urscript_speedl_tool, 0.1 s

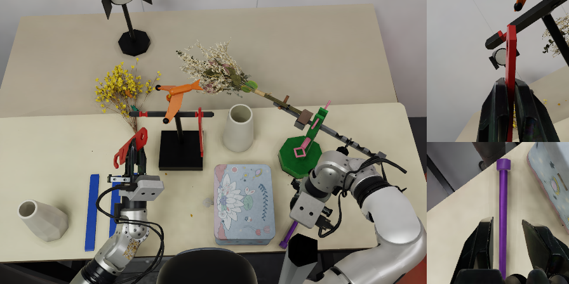R 185 802 231, -18 94 -27, -84 -1 54, 25. L -159 669 341, 2 -35 94, 83 53 18, 5. Camera 864, 0 89 46, 100 1 0

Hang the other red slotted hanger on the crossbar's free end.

speedl(in_tool([-0.001, -0.007, 0.002, 0.00, 0.00, 0.00]), a=5) # right
rq_move(181) # right
speedl(in_tool([-0.019, -0.045, 0.031, 0.18, -0.16, -0.67]), a=5) # left
rq_move(255) # left
